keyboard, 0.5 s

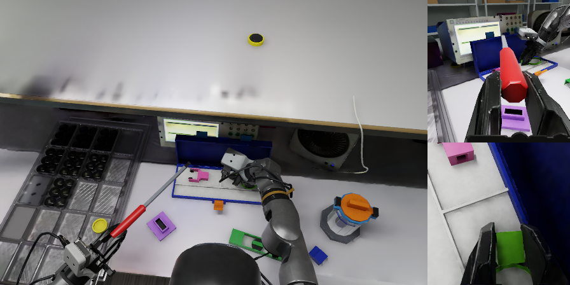R 68 799 447, -43 82 39, 45 -18 87, 23. L -206 669 226, 62 -7 78, 78 3 -62, 18. Camera 820, 1 82 58, 100 -1 0

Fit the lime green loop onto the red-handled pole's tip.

R> d6 r28 s7 e1 l1 x23 L> x18
